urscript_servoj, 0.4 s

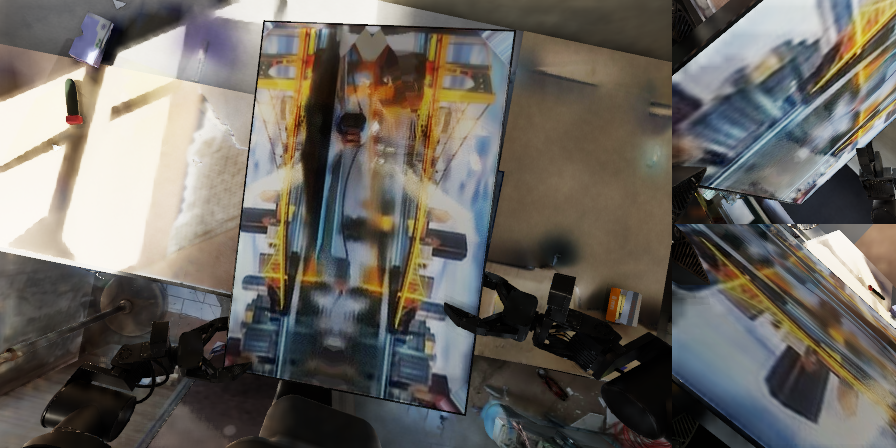R joints 69 -113 -9 -109 -77 -13 33, 250 -207 156, -1 78 -62, 77 -39 -50, 95. L joints 65 26 3 -90 27 -22 -64, -44 170 85, 33 -87 -36, -59 -49 65, 94. Camera 285 99 785, 2 -3 -100, 34 -94 3
servoj([1.2076, -1.9698, -0.1531, -1.8942, -1.3388, -0.2305, 0.5761]) # right
rq_move(20) # right
servoj([1.1426, 0.4451, 0.0578, -1.5664, 0.4796, -0.3923, -1.1163]) # left
rq_move(22) # left

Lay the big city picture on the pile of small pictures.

servoj([1.2626, -1.9748, -0.1928, -1.8546, -1.3607, -0.2825, 0.6363]) # right
rq_move(47) # right
servoj([1.2766, 0.4743, 0.1186, -1.7451, 0.4729, -0.3513, -1.0385]) # left
rq_move(49) # left
